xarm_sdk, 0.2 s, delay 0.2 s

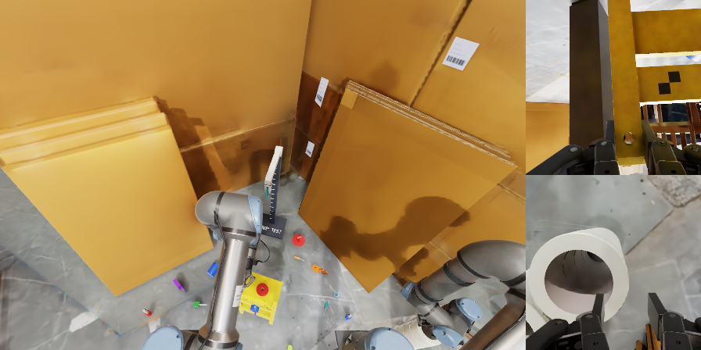R 149 -741 340, 0 1 -100, 18 98 1, 40. L 277 153 382, -86 25 -45, -30 -95 5, 24. Camera -73 52 1576, 70 -1 -72, 0 -100 2
right.set_servo_cartesian([148.5, -740.7, 340.2, 179.7, 0.0, 169.7])
right.set_gripper_position(390)
left.set_servo_cartesian([277.0, 152.9, 381.6, 173.6, 63.2, -23.3])
left.set_gripper_position(229)

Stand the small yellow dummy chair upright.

right.set_servo_cartesian([148.5, -740.4, 340.2, 179.7, 0.0, 169.7])
left.set_servo_cartesian([277.4, 152.7, 381.6, 174.0, 63.1, -22.9])
left.set_gripper_position(523)
